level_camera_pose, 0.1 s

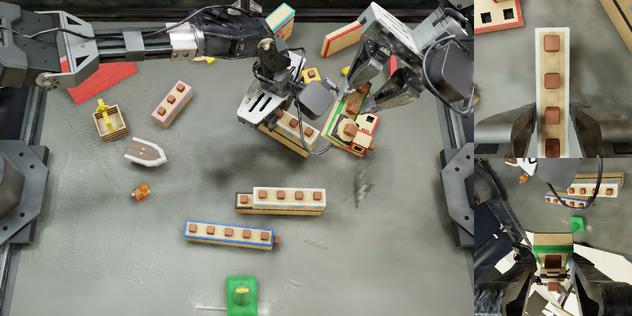R 155 532 303, -59 73 -34, 81 52 -28, 31. L 76 772 401, 22 97 -14, -58 1 -82, 31. Camera 839, 0 92 38, 100 0 0
R539633326441573466581552472031 L519693350522597486442501418031

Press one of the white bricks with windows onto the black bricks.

R539633326441573466581552472000 L520685350524596487442503418000
